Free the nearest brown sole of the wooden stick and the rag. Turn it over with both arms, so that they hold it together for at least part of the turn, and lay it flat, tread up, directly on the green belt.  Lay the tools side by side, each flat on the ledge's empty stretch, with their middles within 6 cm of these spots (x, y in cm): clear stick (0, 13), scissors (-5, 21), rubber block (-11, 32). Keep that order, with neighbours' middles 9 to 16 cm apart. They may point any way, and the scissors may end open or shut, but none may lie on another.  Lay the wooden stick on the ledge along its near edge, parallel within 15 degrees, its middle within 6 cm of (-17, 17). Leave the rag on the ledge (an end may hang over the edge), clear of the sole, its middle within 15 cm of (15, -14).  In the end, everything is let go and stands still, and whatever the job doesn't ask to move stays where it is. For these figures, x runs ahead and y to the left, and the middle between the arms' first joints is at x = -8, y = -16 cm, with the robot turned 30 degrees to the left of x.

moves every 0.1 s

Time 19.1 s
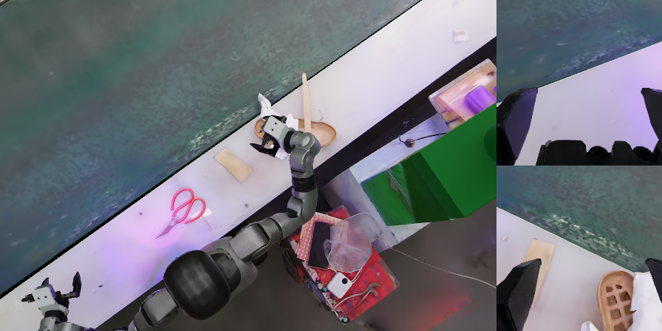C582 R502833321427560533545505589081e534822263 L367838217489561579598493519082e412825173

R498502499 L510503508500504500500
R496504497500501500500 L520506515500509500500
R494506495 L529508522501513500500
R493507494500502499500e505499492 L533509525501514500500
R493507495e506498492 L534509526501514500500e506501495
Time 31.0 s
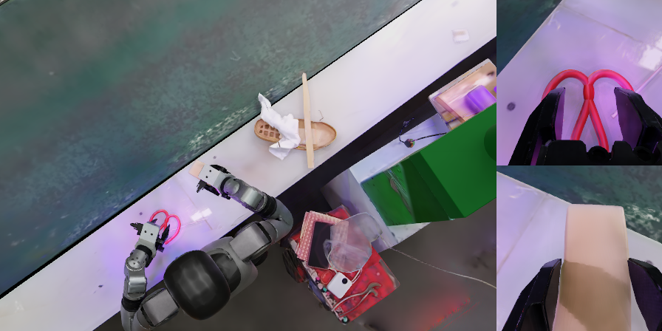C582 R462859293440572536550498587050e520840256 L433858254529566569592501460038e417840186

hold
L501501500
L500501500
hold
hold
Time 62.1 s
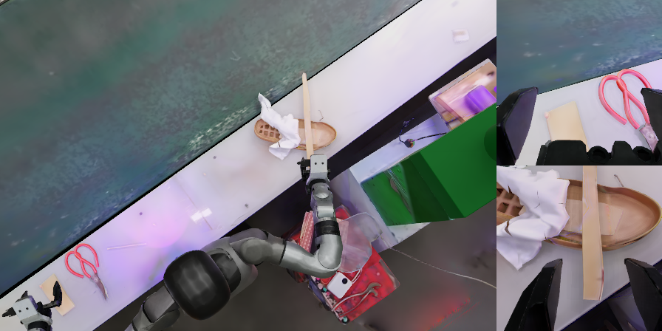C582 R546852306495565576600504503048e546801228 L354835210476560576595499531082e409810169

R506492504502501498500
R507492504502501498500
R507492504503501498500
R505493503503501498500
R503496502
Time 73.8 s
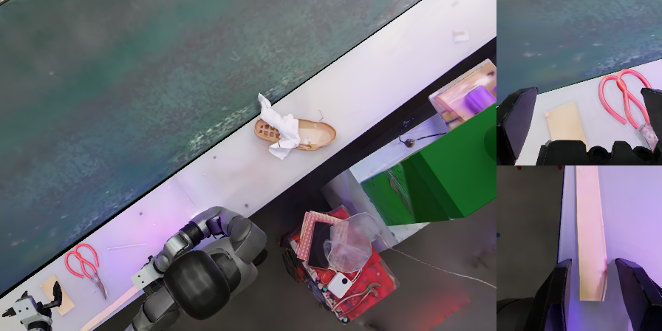C582 R415868209446572458441503581033e473837256 L354835210476560576595499531082e409810169

hold
hold
hold
R499486500
R499473500
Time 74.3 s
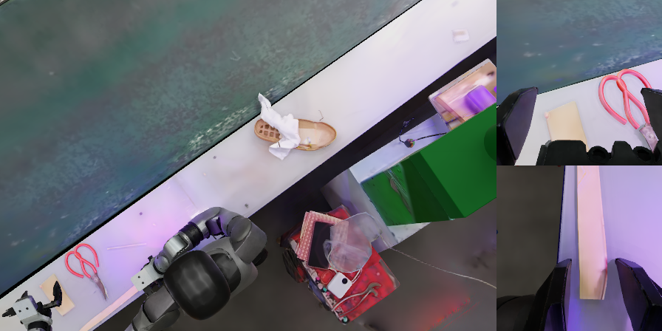C582 R415867210446574459441502581034e473837256 L354835210476560576595499531082e409810169

R499469513497503504500
R500470524493505507500
R500477528493506508500
R499483526492505509505
R499491528492506510505
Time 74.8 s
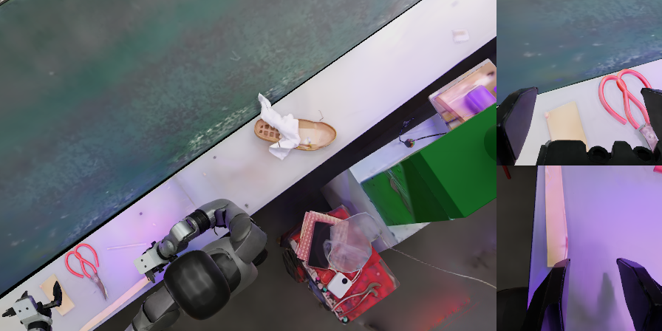C582 R417861223439569461448503585037e479837263 L354835210476560576595499531082e409810169

R499495534492507511500
R496491519494504510500
R500490519495505509500
R504490525495507508500
R508492536495511508500
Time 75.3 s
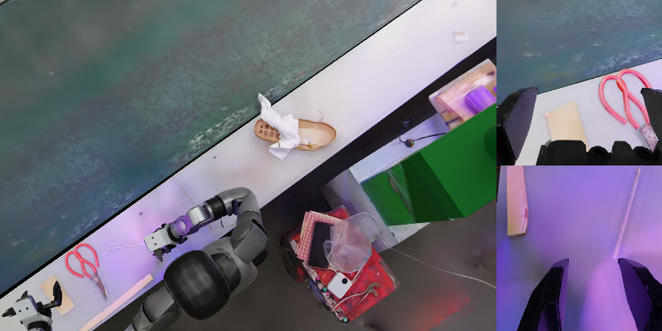C582 R421863236431563464458506591038e493837270 L354835210476560576595499531082e409810169

R501488523496507508500
R504486522497508507505
R510486527498510505505
R516488534498513504500
R508486520497508504500
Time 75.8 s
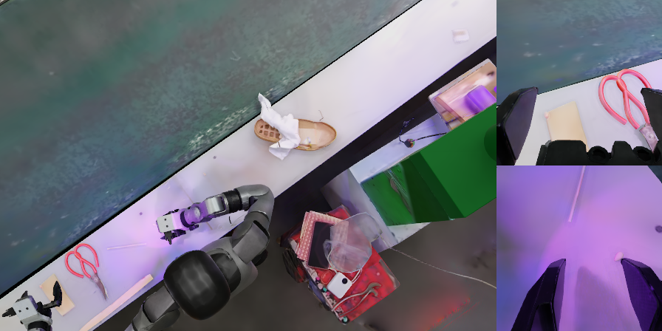C582 R427862249425560474472507596042e506835272 L354835210476560576595499531082e409810169

R509485520498508504500
R515486524498510503500
R521486531498513502500
R511485521498509503500
R511484520499510502505
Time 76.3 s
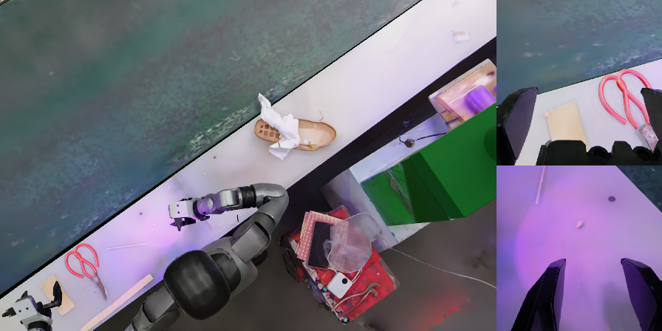C582 R435859260422561484487510599044e516832271 L354835210476560576595499531082e409810169

R517486524499512501505
R524487530499514499500
R523485531499514500500
R522483530500515500500
R522483529500515500500
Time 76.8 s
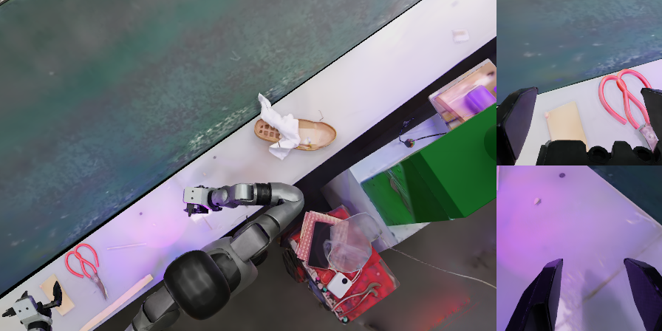C582 R448857272425566500509511599047e527825269 L354835210476560576595499531082e409810169

R523483529500514500505
R525484530500515500505
R523484530501515500500
R523483530501515500500
R525484531502515500500
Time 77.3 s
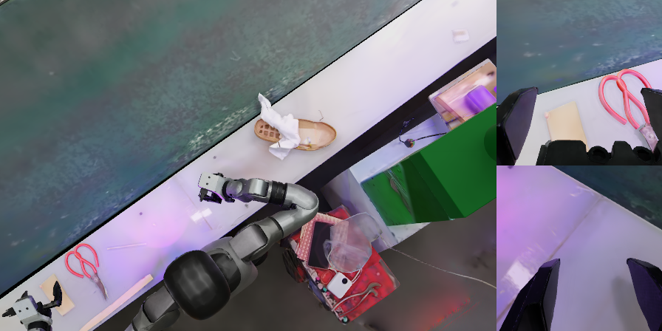C582 R461855284431571515531511594052e536816265 L354835210476560576595499531082e409810169

R526485531502515500500
R526485531502515500500
R527485532503515500500
R527486532503515500500
R529486532503515500507
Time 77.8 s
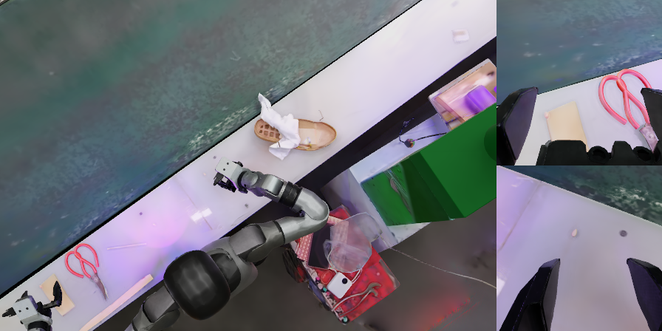C582 R475852295440574529552509585053e541810259 L354835210476560576595499531082e409810169

R531487531503516500507
R531488530503516500500
R531489530504516500500
R533490529504516500500
R535490528504516500500
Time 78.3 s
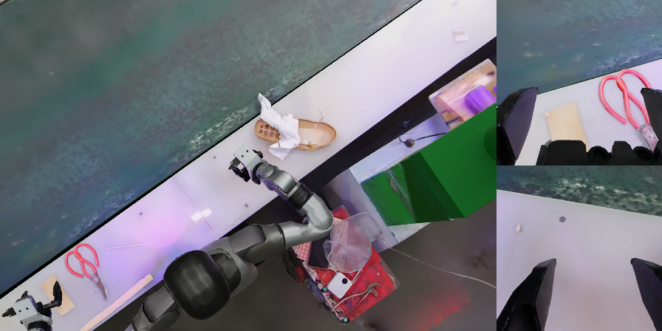C582 R490851305450576542570507571058e543809254 L354835210476560576595499531082e409810169

R536491529504516499500
R538491530505516499500
R538492528505516499500
R540493527505516499507
R540493526505516499507
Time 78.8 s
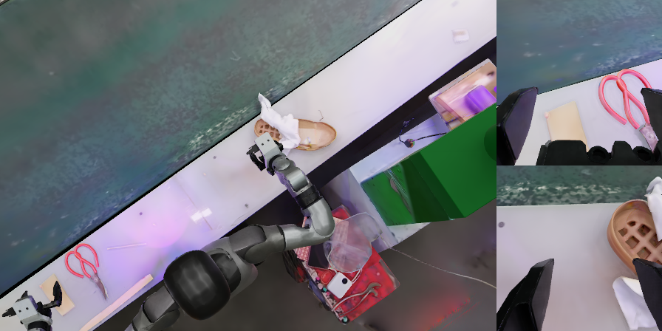C582 R506850315462575554585505553063e544809251 L354835210476560576595499531082e409810169

R541494526506516499500
R540494525506516500500
R538493523506515500500
R533493520506513500500
R527492517506510500500
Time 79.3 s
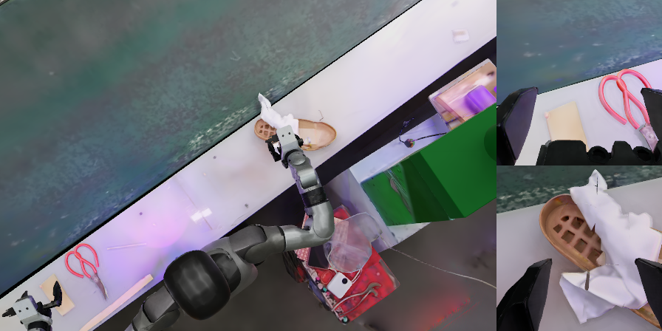C582 R522851322474574562594504535064e544811250 L354835210476560576595499531082e409810169

R520492514505507499500
R517491513505506499500
R515491512505505500500
R513491511505505500500
R512492511505505499500
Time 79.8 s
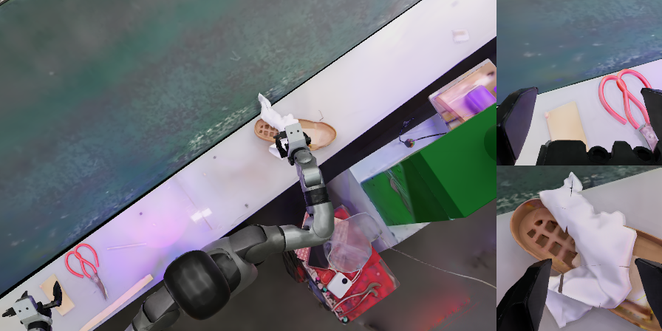C582 R527852324479573565596504528064e544811250 L354835210476560576595499531082e409810169

R511492510505504499500
R512492510505504499500
R512493509504504500500
R510493508504503500500
R507492507504502499500
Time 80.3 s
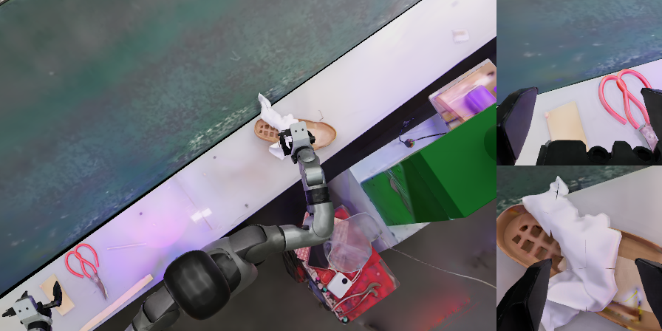C582 R531852326482572567597503523064e544812250 L354835210476560576595499531082e409810169

R504492506504501499500
R503492506503501499500
R503492506503501499500
R503492505503501499500
R502493504503501500500
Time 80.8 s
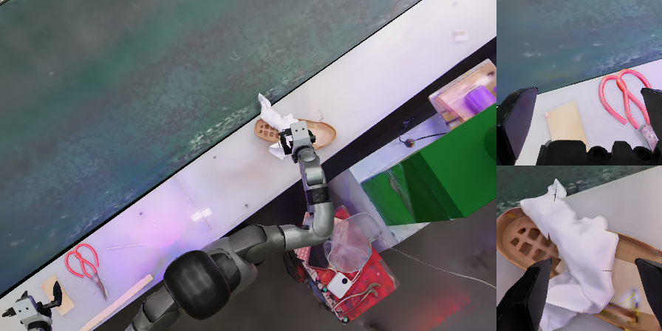C582 R531851326482571568597503523064e544812250 L354835210476560576595499531082e409810169

R501494504
R500497502
hold
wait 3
R500503500498500499500
R500506500496500499500
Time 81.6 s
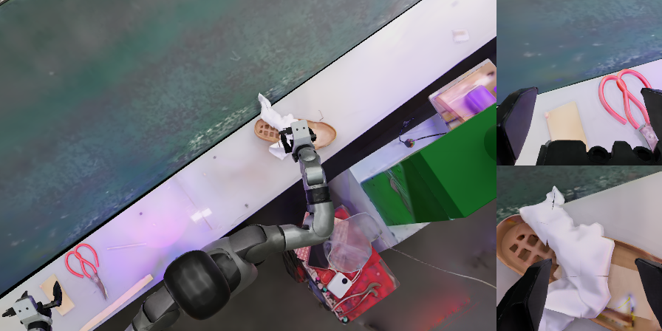C582 R532849327483570569597502522064e544811251 L354835210476560576595499531082e409810169

R500509499495500498500
R499511497494500499500
R499511497494500499500
R499511498494500499500
R498511498494500499500
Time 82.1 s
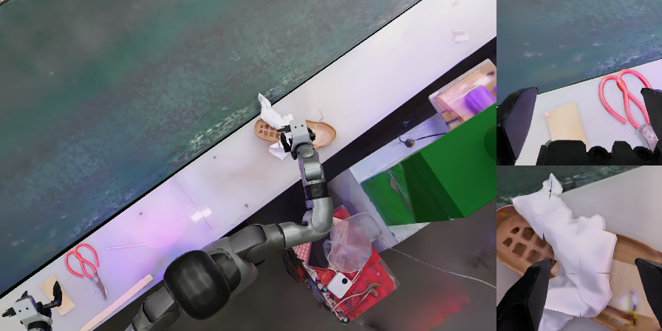C582 R532853328485575564597501522064e543811254 L354835210476560576595499531082e409810169

R498512498493500499500
R499511497493500499500
R499512497495500500500
R499512497497500500500
R499509498
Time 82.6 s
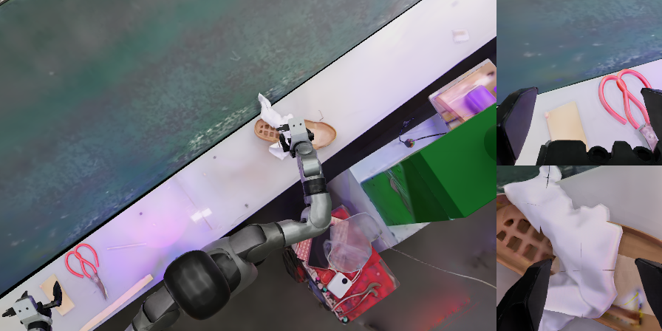C582 R531857327486579560598501522064e542811256 L354835210476560576595499531082e409810169

R499509499
R500510499
R500509499
R501509499
R500510499
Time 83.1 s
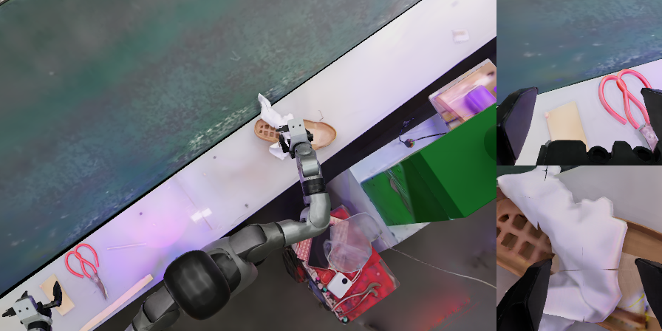C582 R531860327486579559598501522064e542813256 L354835210476560576595499531082e409810169

R500509499
R500509499
R500510499
R500510499
R500510499
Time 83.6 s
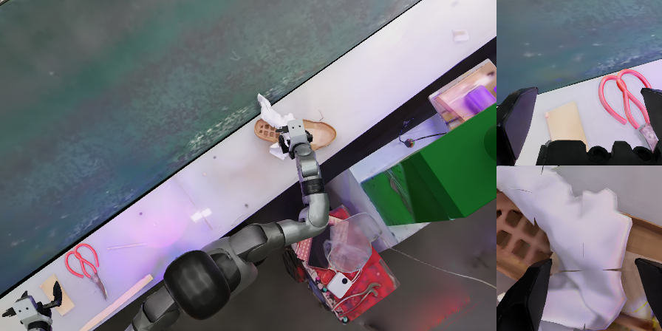C582 R531862328486579560598501522064e541814256 L354835210476560576595499531082e409810169

R500510498
R500511497
R501512496
R500500500500500500500
R500500500
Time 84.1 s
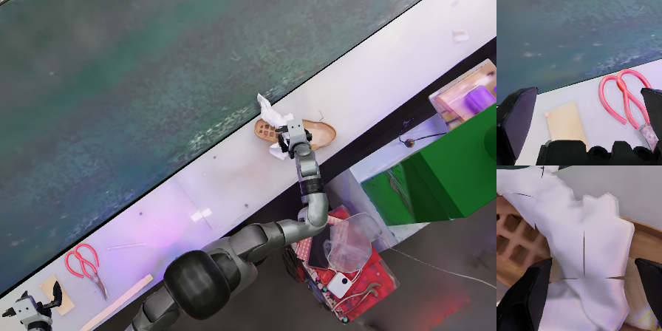C582 R531863329485577562598501522065e541815256 L354835210476560576595499531082e409810169

hold
hold
R499502499498499500460
R499502499496499500460
R500502498496499500460
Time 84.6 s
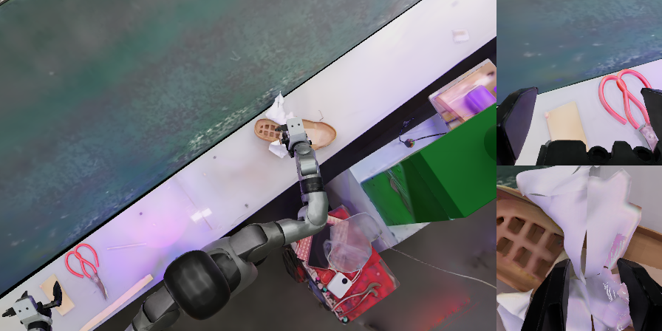C582 R531863329484578560597502523033e541815257 L354835210476560576595499531082e409810169

R502504497497500499466
R500501497498500500470
R500499497499500500472
R500495497500500501473
R499492498502500501474
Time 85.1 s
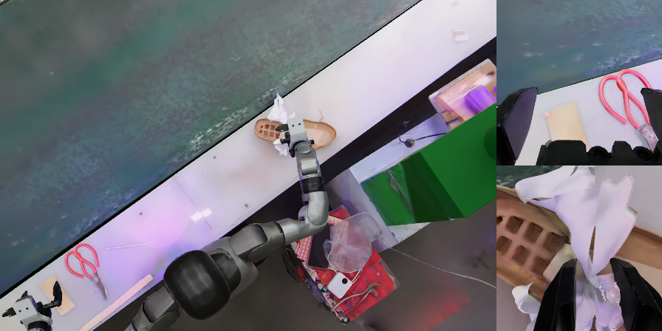C582 R531861329485579560597501523025e541814257 L354835210476560576595499531082e409810169

R498487499503500502476
R497483500504500502477
R496487502503500502479
R496493502502499502483
R497497502501500501488
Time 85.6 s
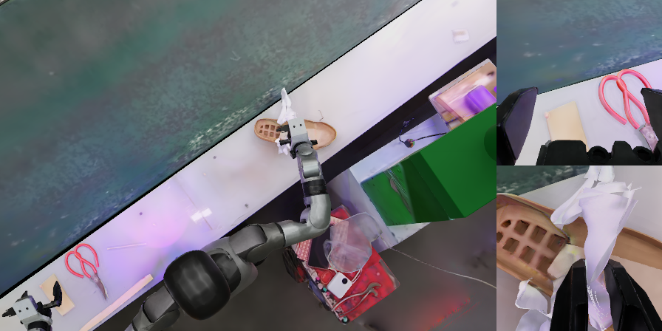C582 R531858328485577562597501523013e542813255 L354835210476560576595499531082e409810169

R498497502501500501488
R498497502501500501488
R498498501
R498498501
R499498501
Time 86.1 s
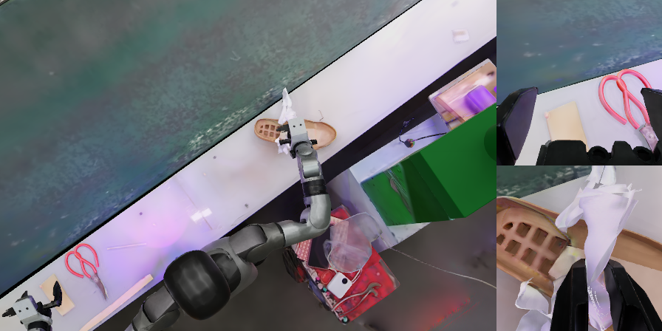C582 R531857328484577562597502523013e542813255 L354835210476560576595499531082e409810169

hold
hold
hold
hold
hold
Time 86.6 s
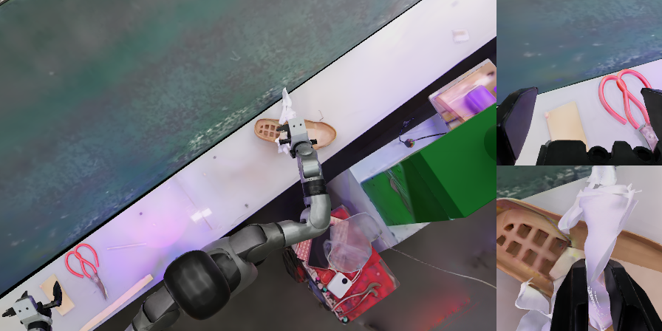C582 R531857328484576562597502523013e542812255 L354835210476560576595499531082e409810169

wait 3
R496487500503496501490
R493474501506493502490
R486456501509487504490
R481446501511484505490
R471448496510481506490
